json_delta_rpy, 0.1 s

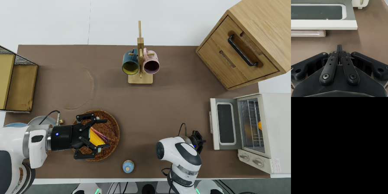R 344 -327 29, -1 -82 -57, -100 1 0, 0. L 431 145 303, 5 -90 -42, -89 -23 38, 87. Camera 486 14 758, 16 -1 -99, -1 -100 1

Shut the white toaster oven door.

{"right": {"position": {"x": -0.4, "y": -11.4, "z": -0.9}}, "left": {"grip": 0.99}}
